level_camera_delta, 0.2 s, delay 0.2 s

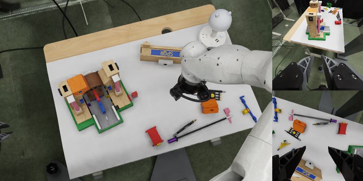R 175 1046 349, 1 100 -6, -86 -3 -52, 67. L -431 1008 200, 55 78 30, 48 0 -88, 21. Camera 1230, 0 95 32, 100 0 0

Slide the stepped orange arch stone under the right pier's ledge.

R556532501500525498501 L500500500500500500501
